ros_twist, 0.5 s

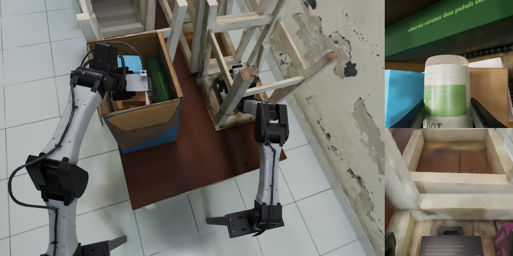R 658 -391 144, 90 13 -41, 14 -99 -1, 97. L 521 51 368, 37 -45 -81, -90 4 -43, 35. Camera 61 13 1082, 35 -17 -92, -19 -97 11

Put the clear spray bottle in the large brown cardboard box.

right_twist: {linear: {x: 0.000, y: 0.000, z: 0.000}, angular: {x: 0.00, y: 0.00, z: 0.00}}
right_gripper: {position: 0.098}
left_twist: {linear: {x: -0.001, y: 0.001, z: -0.001}, angular: {x: 0.00, y: 0.01, z: 0.01}}
left_gripper: {position: 0.030}
